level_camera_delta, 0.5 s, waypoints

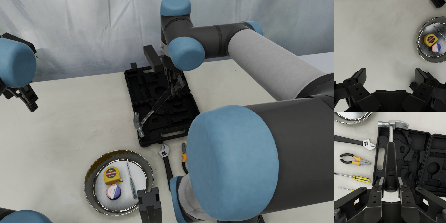R 23 641 593, 0 100 -1, -38 1 92, 22. L -391 547 449, 0 100 -3, 87 -1 -49, 85. Camera 883, 0 80 61, 100 -1 0

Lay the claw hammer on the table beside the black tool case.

R328477537500410501478
